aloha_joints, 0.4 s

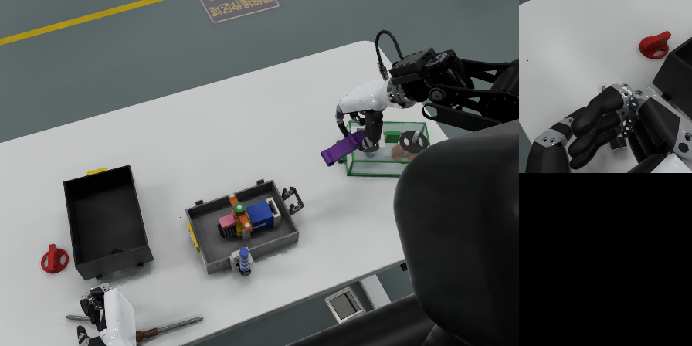R joints 79 -48 5 84 -77 39 -16, 454 -227 188, -22 47 -85, 97 22 -12, 30, tips -68 112 187, -76 167 204, -73 119 151, -92 124 140, -112 129 130. L joints 18 3 -83 -88 -116 8 7, 377 334 55, 49 55 -68, 74 -68 -1, 39, tips 48 109 185, 52 184 195, 53 126 143, 74 131 135, 94 134 126. Camera -26 173 968, 51 -22 -83, -39 -92 0
[0.323, 0.050, -1.456, -1.529, -2.033, 0.134, 0.120, 0.43, 0.048, 0.109, 0.185, 0.052, 0.184, 0.195, 0.053, 0.126, 0.143, 0.074, 0.131, 0.135, 0.094, 0.134, 0.126, 1.378, -0.845, 0.091, 1.465, -1.338, 0.680, -0.276, 0.33, -0.068, 0.112, 0.187, -0.076, 0.167, 0.204, -0.073, 0.119, 0.151, -0.092, 0.124, 0.140, -0.112, 0.129, 0.130]

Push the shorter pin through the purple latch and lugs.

[0.270, 0.061, -1.345, -1.400, -2.053, 0.075, 0.242, 0.49, 0.048, 0.110, 0.185, 0.052, 0.184, 0.195, 0.053, 0.126, 0.143, 0.074, 0.131, 0.135, 0.094, 0.134, 0.126, 1.378, -0.845, 0.091, 1.465, -1.338, 0.680, -0.276, 0.00, -0.068, 0.112, 0.187, -0.076, 0.167, 0.204, -0.073, 0.119, 0.151, -0.092, 0.124, 0.140, -0.112, 0.129, 0.130]
